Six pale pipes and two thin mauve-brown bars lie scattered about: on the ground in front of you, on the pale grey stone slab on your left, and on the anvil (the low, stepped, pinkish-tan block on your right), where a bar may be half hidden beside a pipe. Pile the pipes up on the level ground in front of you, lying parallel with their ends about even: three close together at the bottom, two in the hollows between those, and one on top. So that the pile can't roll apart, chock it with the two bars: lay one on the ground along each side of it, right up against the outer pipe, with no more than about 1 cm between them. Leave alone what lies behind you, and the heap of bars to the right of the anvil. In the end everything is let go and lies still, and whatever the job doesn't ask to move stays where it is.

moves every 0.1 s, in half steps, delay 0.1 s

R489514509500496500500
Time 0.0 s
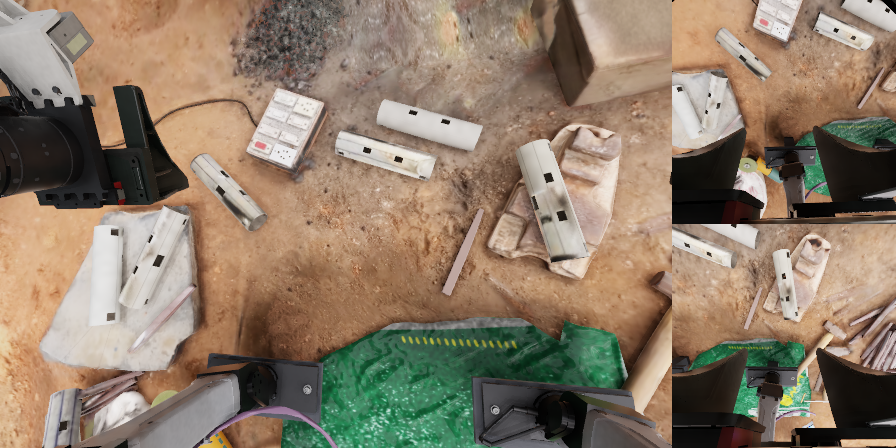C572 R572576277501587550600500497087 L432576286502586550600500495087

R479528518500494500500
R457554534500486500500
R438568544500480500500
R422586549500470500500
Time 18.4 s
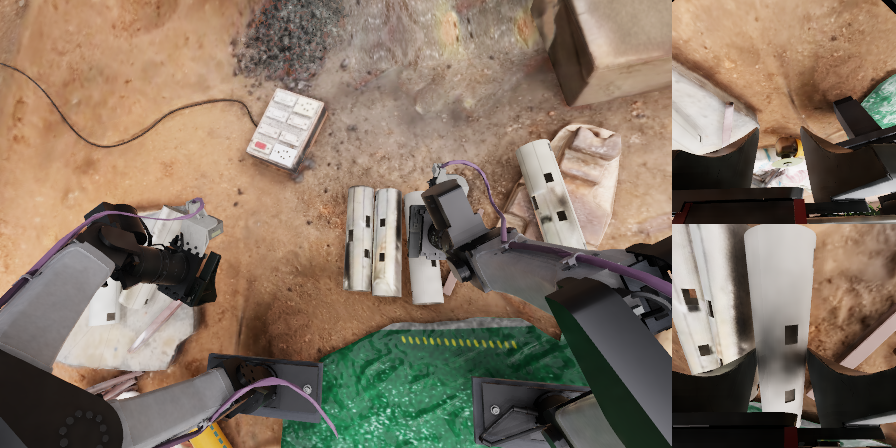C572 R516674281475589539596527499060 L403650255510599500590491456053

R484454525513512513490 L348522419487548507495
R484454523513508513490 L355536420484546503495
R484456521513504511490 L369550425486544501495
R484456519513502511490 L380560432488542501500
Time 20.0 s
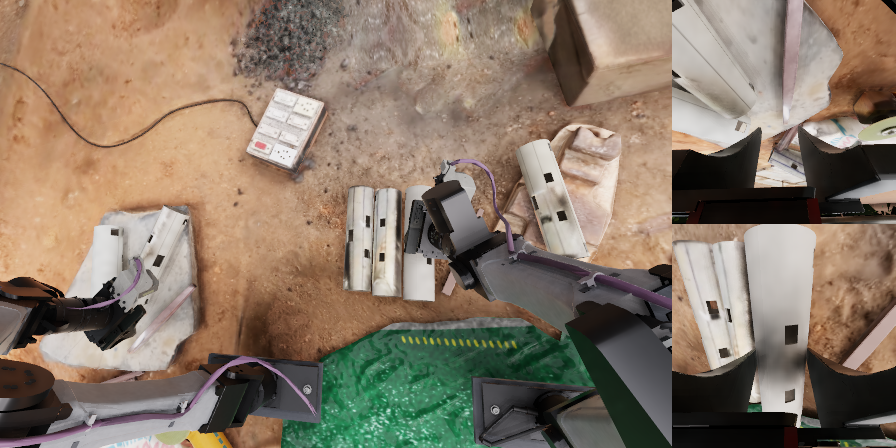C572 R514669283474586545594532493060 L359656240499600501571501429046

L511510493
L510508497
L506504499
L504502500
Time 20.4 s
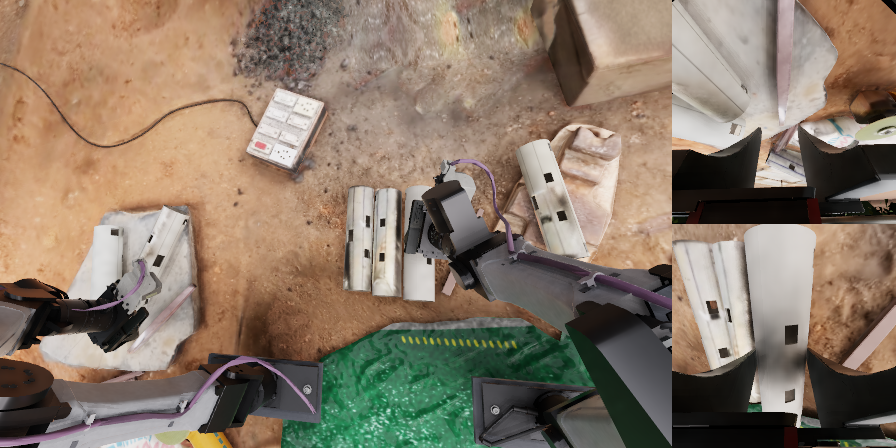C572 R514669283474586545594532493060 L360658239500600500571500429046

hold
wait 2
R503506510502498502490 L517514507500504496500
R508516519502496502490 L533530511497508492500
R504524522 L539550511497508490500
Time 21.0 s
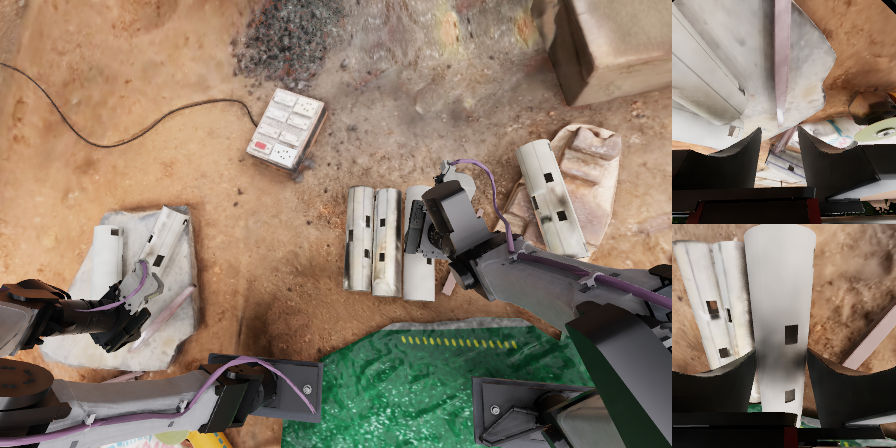C572 R514669284474585546594533493060 L361659238501600499571499429046

R500534518498494500490 L535564513497508492500
R497538510496496498490 L523570510497506494500
R493534511 L517570507
R493528511 L508560505500502498500
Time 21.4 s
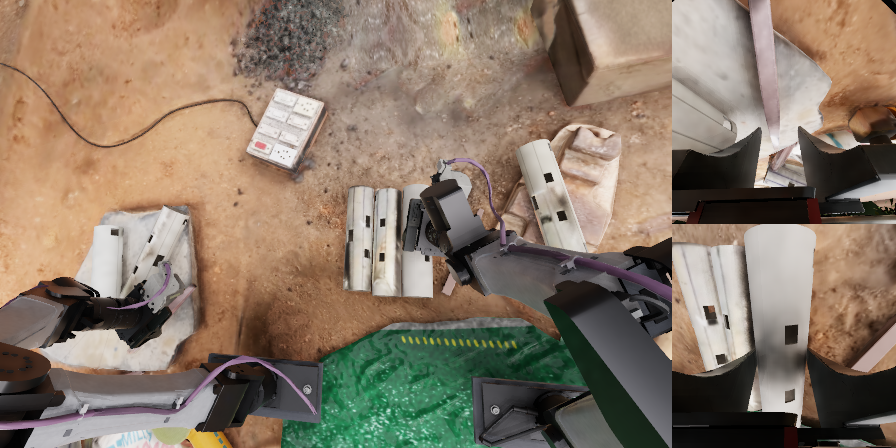C572 R513672285473585545594533494060 L365670239504600498568496427046

R495526510 L505550506
R501528506 L499526510502502502493
R502532504 L503522510502502500494
R517546484490498495490 L515522507502502496477
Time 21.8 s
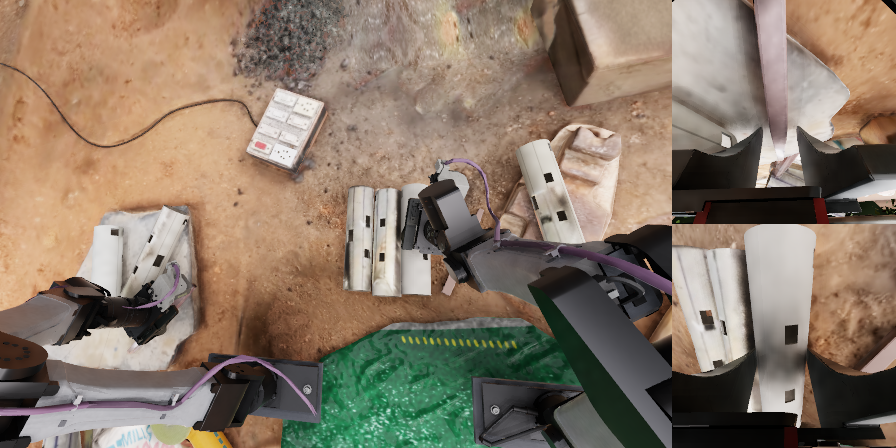C572 R512674287473585546594533495060 L363675240499600498568499427041

R531560465483498487490 L520522504501502492480
R529550465485498489514 L524520502499500490468
R526536472487498491507 L524518504501500490478
R528532472489498491500 L524520504501500490484
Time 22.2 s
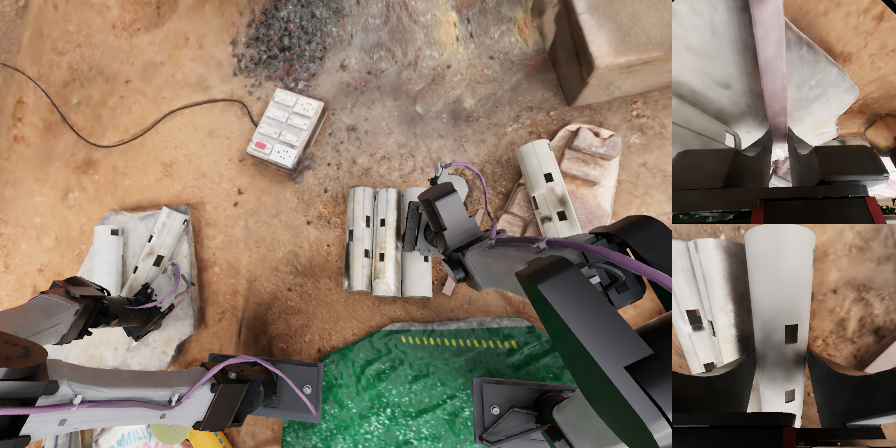C572 R513677286474586544595532494065 L361675240497600498568501427017

R525530470489498493500 L524520504501502490483
R533512459489498493500 L517492509501498494484
R538494449489498493500 L509464511502496498490
R549470444483502489500 L549444528501486494490
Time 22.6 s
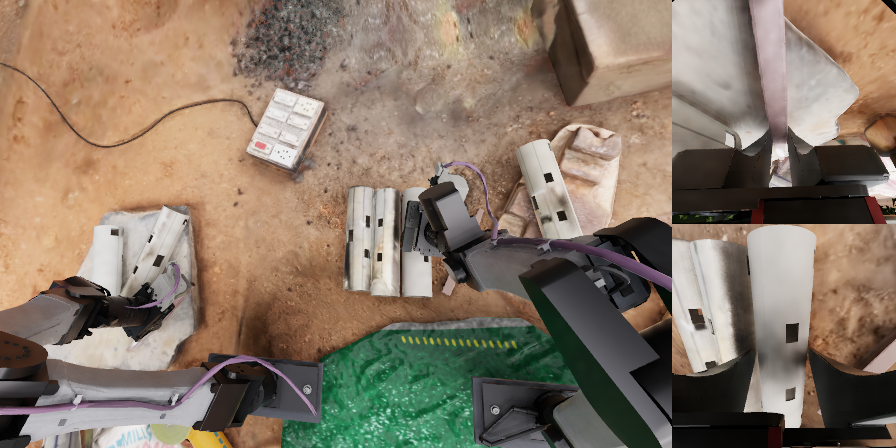C572 R513675285473585545594532495067 L362675240498600498568500427017

R559460443477506488500 L582426547499478494490
R579462457458520482491 L607422571502468500490
R592466474444532477491 L619430578504460504490
R592496494438542475482 L635448575502454500490
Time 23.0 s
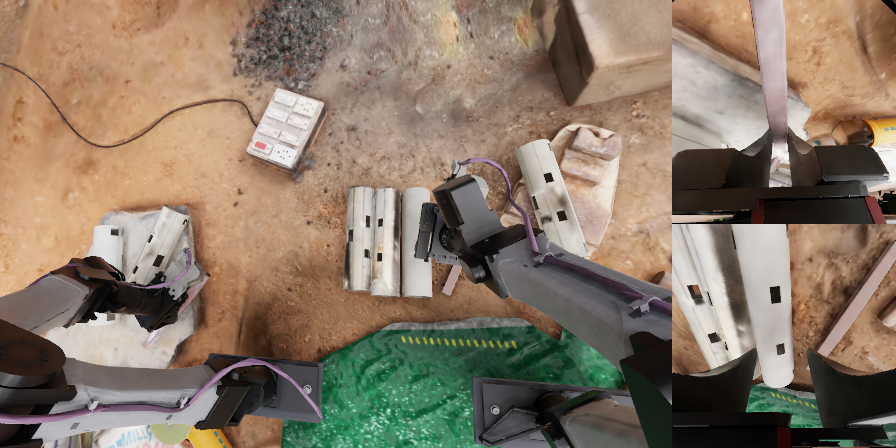C572 R521664277481593531596524484061 L378668245507600493571491430017

R588522500437546473487 L649462569502450496490
R574560492446538477493 L653472571501446494490
R565576484458528480500 L655474571499442492490
R546562480473516486500 L659476571499440488490
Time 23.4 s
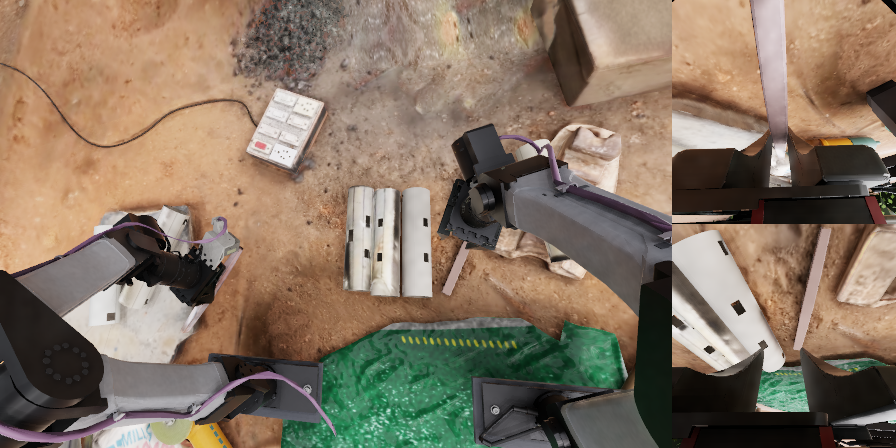C572 R531662281493599508592509461045 L403666256511599491580486441017

R536548475479510488500 L663476570499438486490
R530538471481506490500 L667478572499440486490
R529538469481504490500 L669478576497442484490
R529540467481504490500 L670486584497446486490
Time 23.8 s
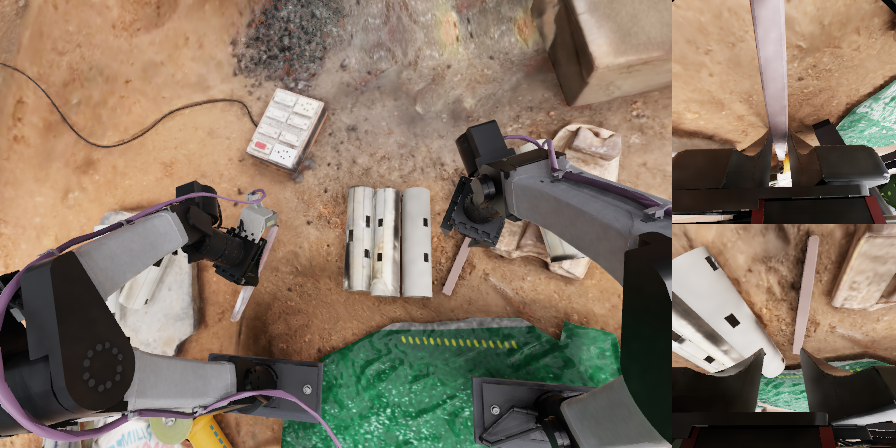C572 R532664282495600506590507457045 L429665264518598489589479458017

R529542467481504490500 L670494586497448484490
R525534470485502489500 L661504578497450484490
R516522479489500493500 L653510571495450484490
R511512485494500497500 L619514554493452485490
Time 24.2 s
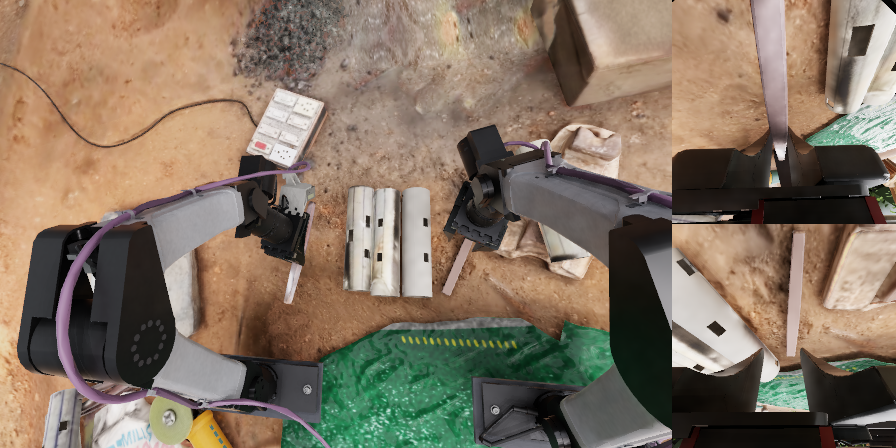C572 R535667280498600500589502455045 L453668274524597491593475475017

R507508487 L592514544493456485490
R503506490 L559500533495468488490
R501504490 L539488529499478490490
R499502492 L529478530503486492490
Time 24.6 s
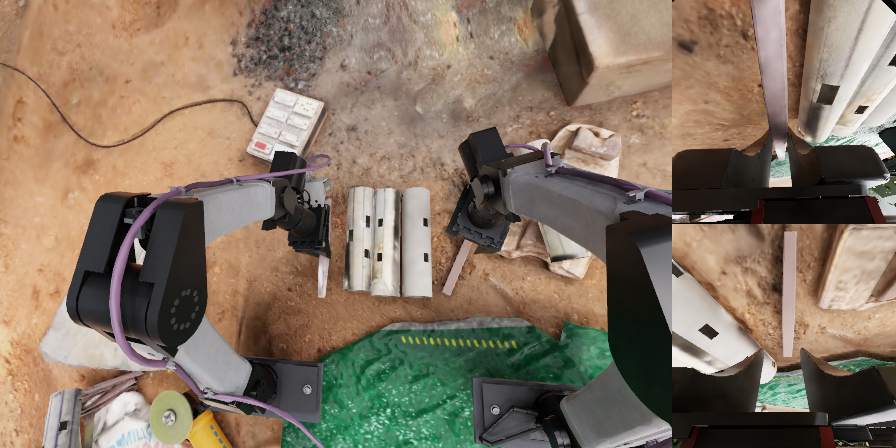C572 R536668279499600498589500454045 L464673277527596490596472494017

R500502496 L529478530505492492490
L527478530507496491490
L527478528507496491490
L522480522505498492490
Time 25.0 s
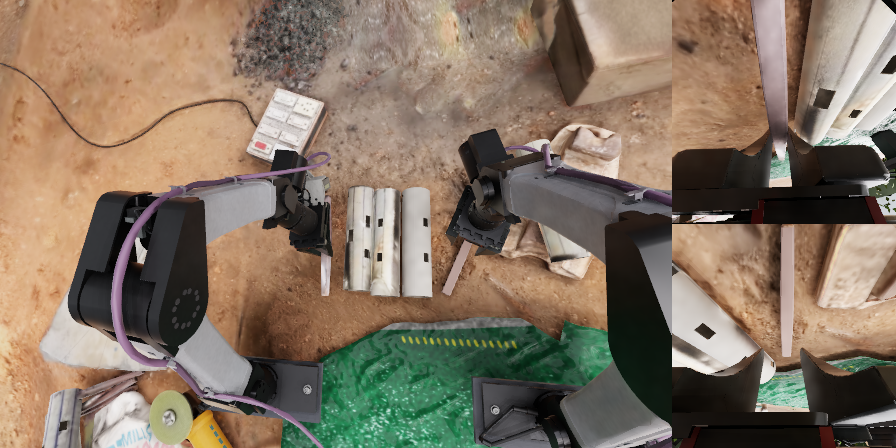C572 R536669278499600498589500454045 L465673278528595491596471496017

L513484515503498494490
L507488511
L505492506
L500494504
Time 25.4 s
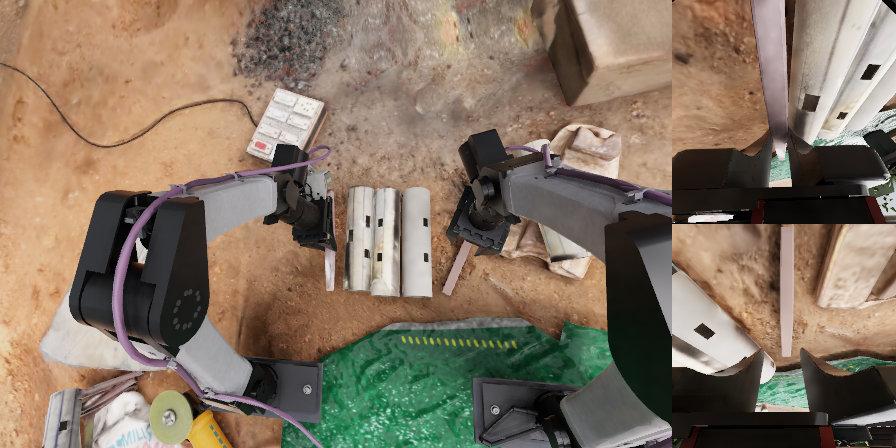C572 R536669278499600498589499454045 L467671280531595492595468497017

L500494502
L500494504
L500494504
L500494504
L500496504
L500496502
hold
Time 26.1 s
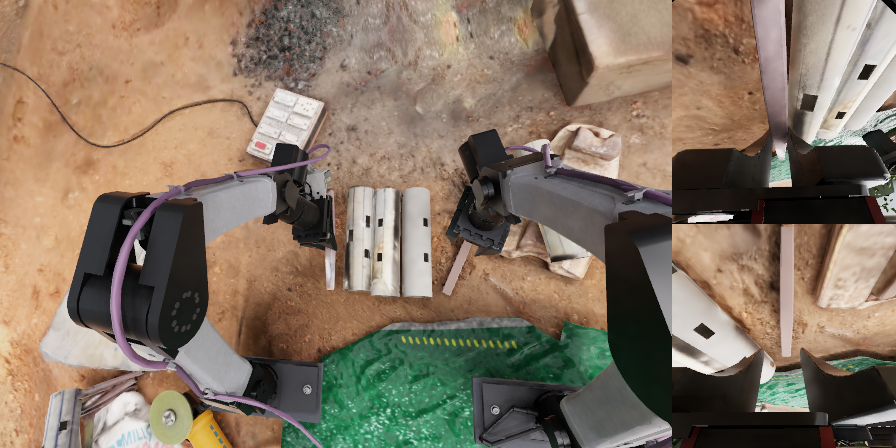C572 R536669278499600498589499455045 L467671281532595493595468497017

hold
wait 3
R505526484496500498500 L498516496500502500490
R507552467492500499500 L495532492500504500490
R507570469494500499500 L497548486498506500490
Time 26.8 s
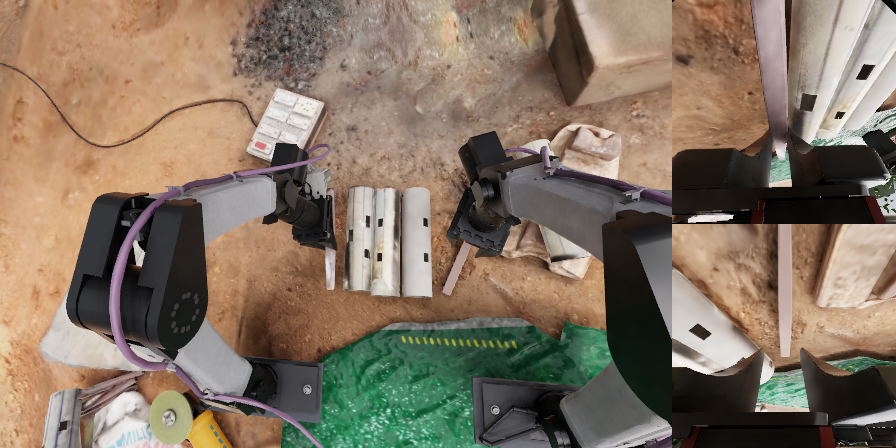C572 R537671277500600496589498455045 L468671282532595494595468496017

R506570481 L498562474494506503490
R502554502 L503572462488506503490
R499540508504500502500 L508574453484506503490
R499526512 L510564453484504503490
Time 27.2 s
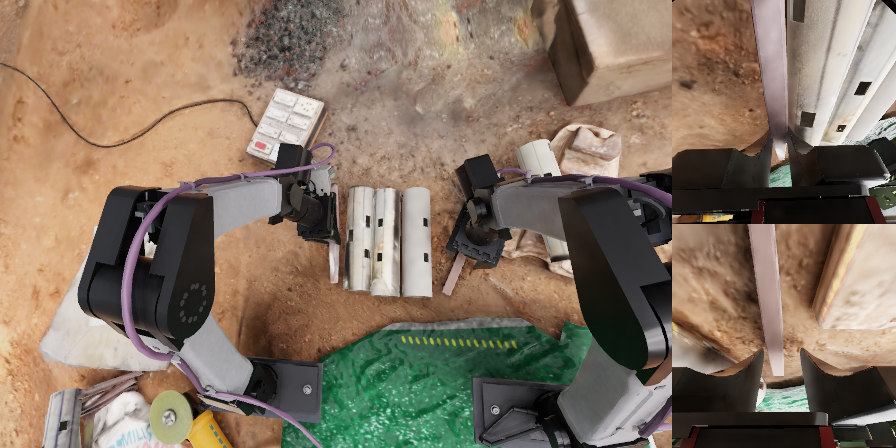C572 R537682273500600493589497455045 L469675284533594499594467492017

R499516512 L510554457486500503490
R499512512504502502494 L505546459486498503490
R499512512506502501494 L501546460484498503490
R497512512506502501476 L505542459484498503490
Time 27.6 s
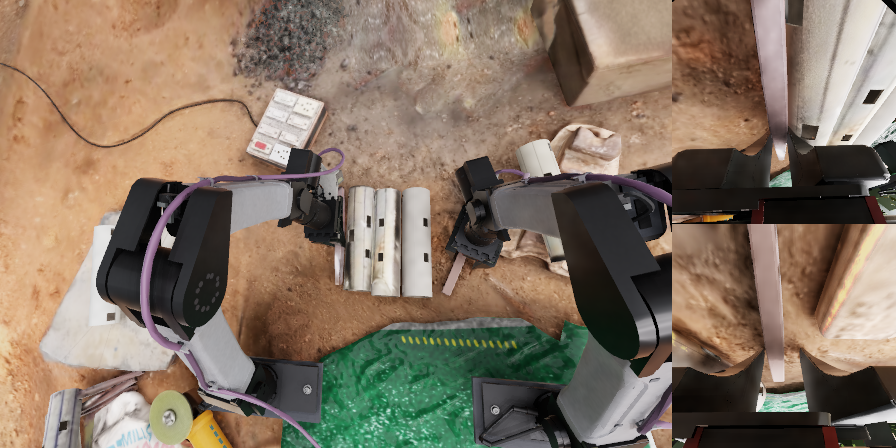C572 R538684273500600494589497455043 L471679284532595499594468490017

R497512512504502502478 L508538459484498501490
R495512510504502502467 L507538463486498501490
R497508512504502500478 L505544463486498499490
R497508510504504500482 L499548460484498501490
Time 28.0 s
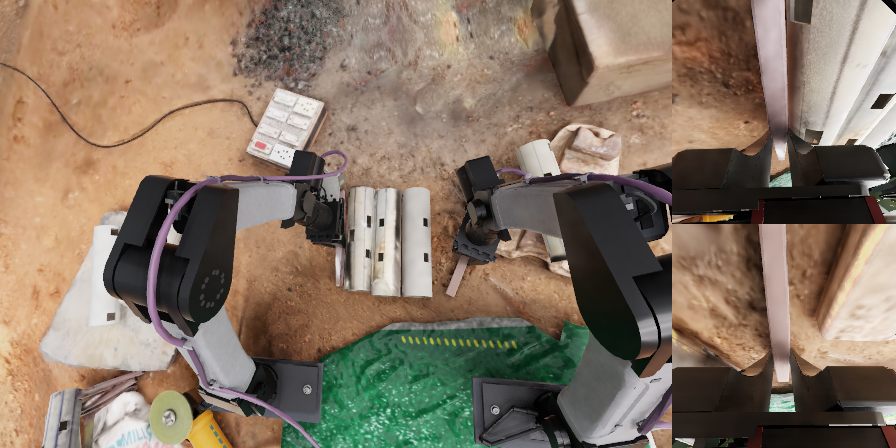C572 R538684274500600495590498456019 L471681283530595498595470491017

R497508510504504500482 L492546455484498503490
R492482519506500503482 L490538457484500503514
R486454529509498507490 L487532461486500503506
R473420536510476523490 L487530461486500503500
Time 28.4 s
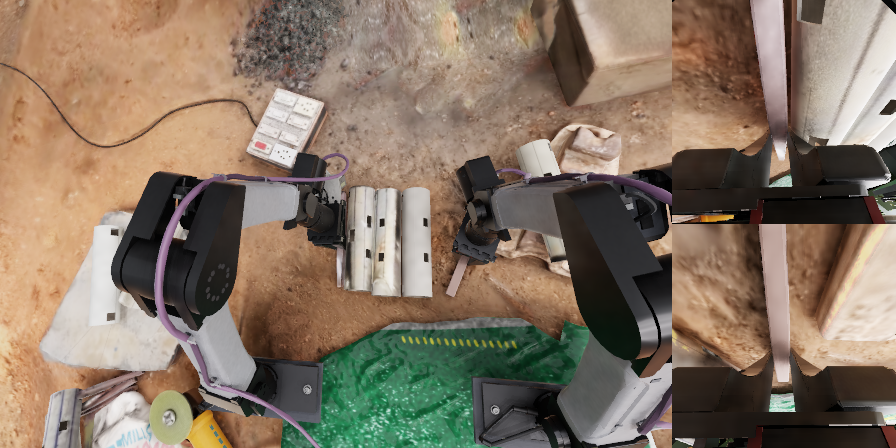C572 R538683273500600494590498456019 L471683283530595497595470491021

R460386548514458541490 L489526461486500501500
R440382575525442556490 L481508464486500503500
R427394589530434566490 L475492464486500503500
R434444570525446552490 L466452473490502503506
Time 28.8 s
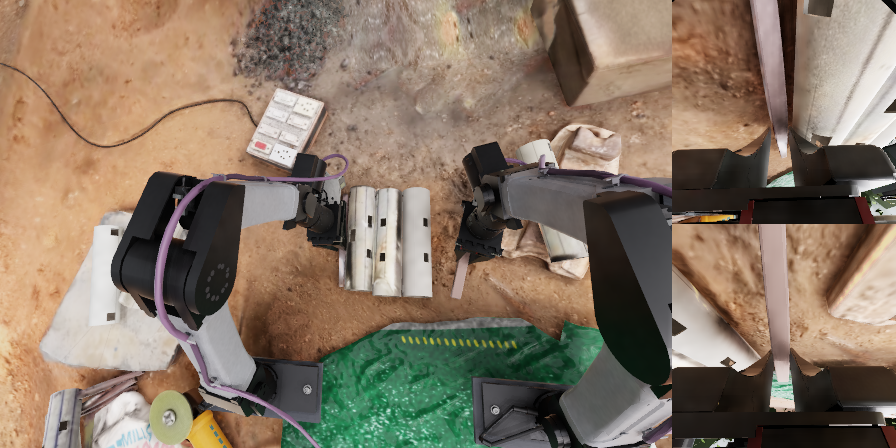C572 R534673275487599490596510473019 L471682281530595494595470492022

R446484549517460539490 L451416488499504506506
R463498531510478525490 L407418496505508510512
R472494525508488517490 L372436501509514513509
R474480528509494515490 L339464496505518516511
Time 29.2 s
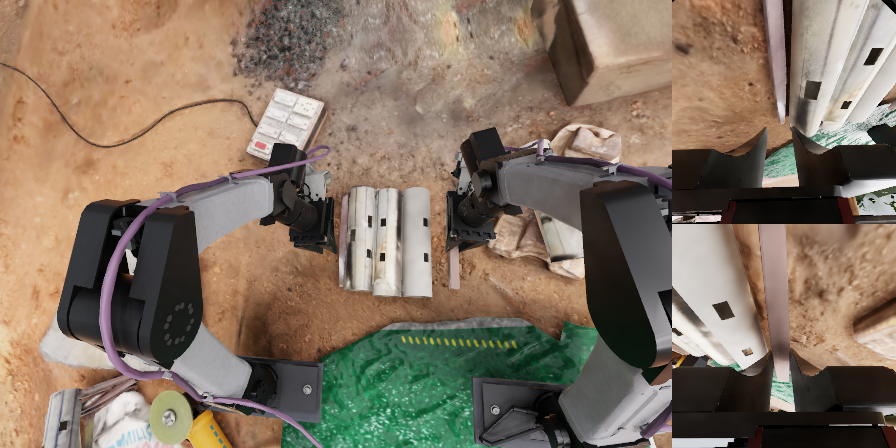C572 R530673278474596489596526492019 L461665280530595493595469493036

R475474532511496513490 L324480489504522518506
R477474532511498513490 L322486489506526520510
R477474534511498511490 L320486488506530520507
R480478528509498509490 L322484485506532522512
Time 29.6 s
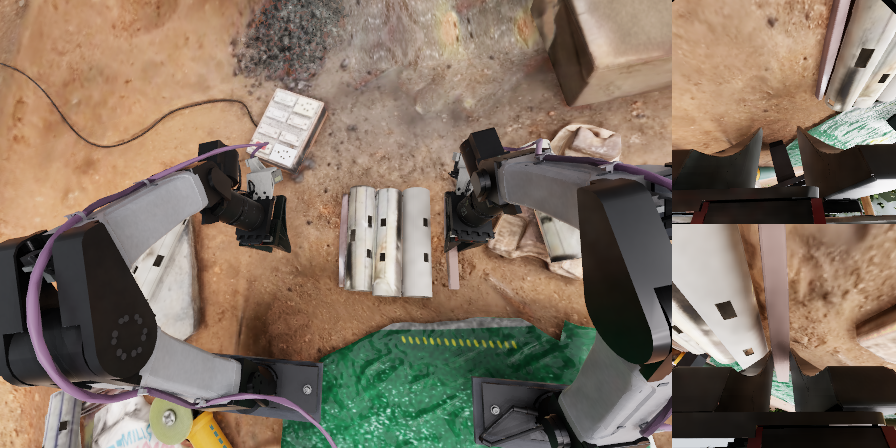C572 R529673279472595490596528493019 L439659279526596494596474490046

R488482519507500507490 L320484486506534522508
R495488510504500504490 L320484482504534522512
R497490506 L322484481502534522508
R498492504 L324486479500534520512
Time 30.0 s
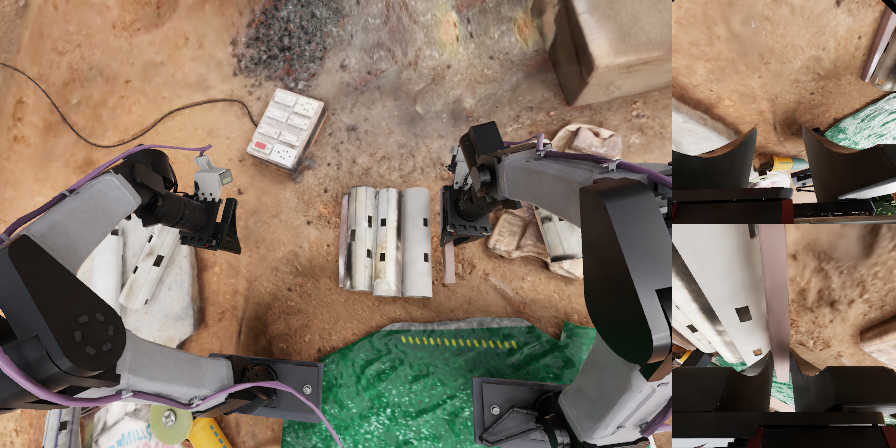C572 R527671281468594492595531494019 L408652280517599500596484479063

R499492506 L325492477498532518508
R501492506 L327504473493530515510
R501492506 L331512471489526511506
R500494504 L343526471489526509511
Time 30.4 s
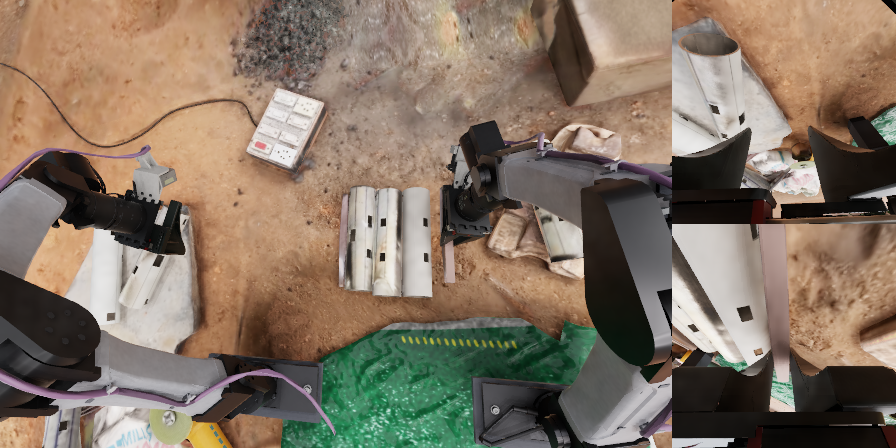C572 R527671281468594492595531494019 L383644280508600506595494471075

L353536475491526509508
L395556475491524507507
L432570476490520505500
L468568479488516501500
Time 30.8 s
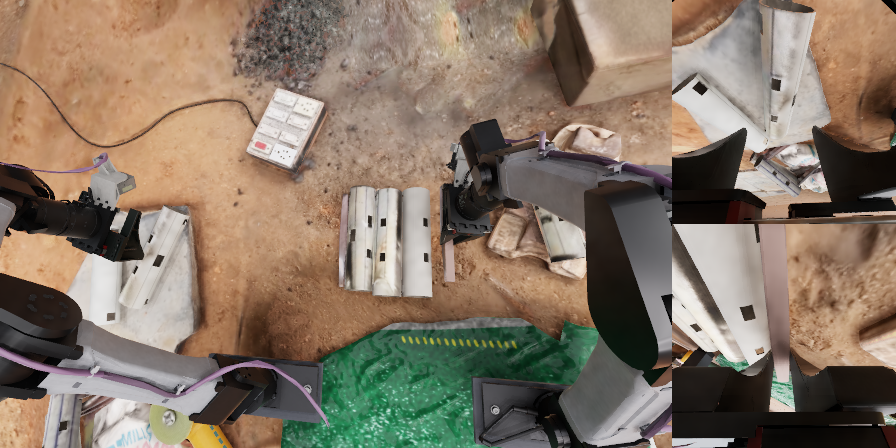C572 R527670282468594493595532495019 L362644280501600508593502463085

L486560477486510497500
L494554472484506495500
L494554472484504495500
L496554472484502495500
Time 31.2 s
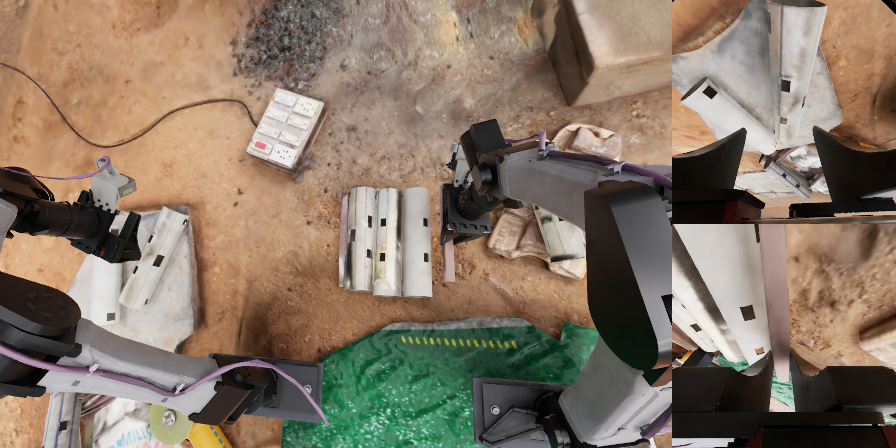C572 R527670282468594493595532495019 L359645280500600510591504459086

L496554472486500495500
L498548474488500495500
L502532478490500495500
L505520486494500497500
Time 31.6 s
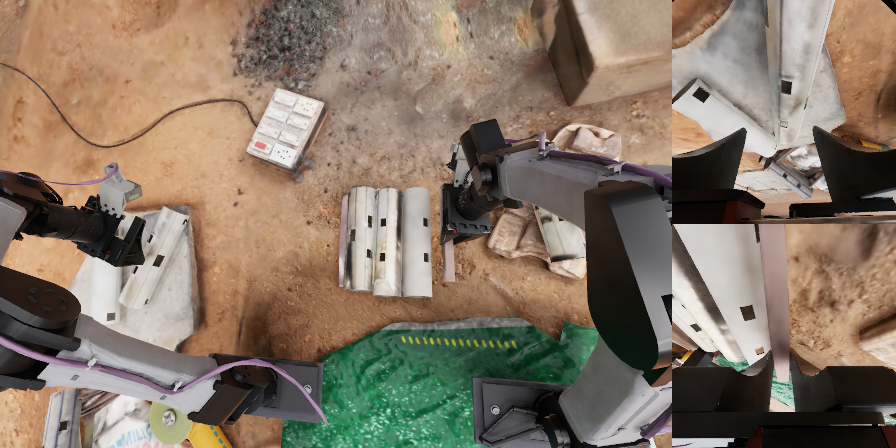C572 R527670282468594493595532495019 L358650278501600505591501458086

L505510494
L504504498
hold
hold
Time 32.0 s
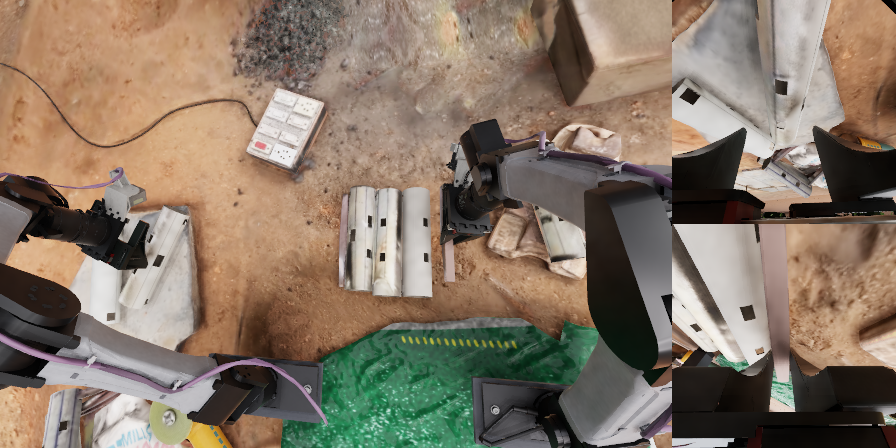C572 R527670282468594493595532495019 L359652277502600503591499458086

hold
R501502486 L516512505498504496500
R500502472 L533526507495508494500
R498518456 L537546507495510494500
R497536438496502498490 L535560509495510494500
R491554445492504499490 L525564508498508496500
R488556453488504499490 L517564507
